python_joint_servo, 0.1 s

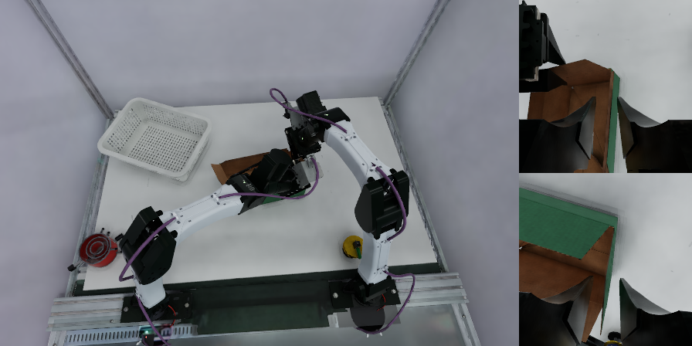R joints 18 115 107 -58 -8 -2, 417 -145 135, 30 26 -92, 40 -91 -13, 37. L joints -54 107 83 -8 8 24, 313 -128 164, 37 -76 -53, -93 -27 -26, 32. Camera -85 13 959, 48 -3 -88, -6 -100 0
right.servo_j([0.320, 2.011, 1.862, -1.021, -0.148, -0.040])
right.gripper.move(0.037)
left.servo_j([-0.934, 1.863, 1.452, -0.146, 0.145, 0.427])
left.gripper.move(0.032)

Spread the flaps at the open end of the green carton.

right.servo_j([0.321, 1.979, 1.848, -1.013, -0.121, -0.041])
right.gripper.move(0.036)
left.servo_j([-0.914, 1.858, 1.415, -0.119, 0.206, 0.454])
